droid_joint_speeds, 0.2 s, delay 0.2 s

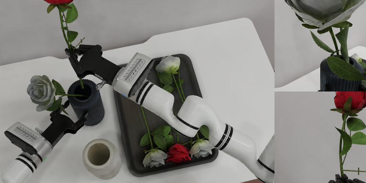R joints 36 118 -117 -87 1 11 34, 496 108 382, 71 71 0, 71 -71 -6, 6. L joints -12 -88 134 68 0 28 -43, 429 151 157, 68 -65 -34, -69 -72 0, 60. Camera 97 39 1039, 37 -9 -93, -23 -97 0

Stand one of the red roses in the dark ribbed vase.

[-0.32, 0.36, -0.02, 0.71, -0.24, -0.81, -0.25, 1.00, 0.00, 0.00, 0.00, 0.00, 0.00, 0.00, 0.00, 0.00]
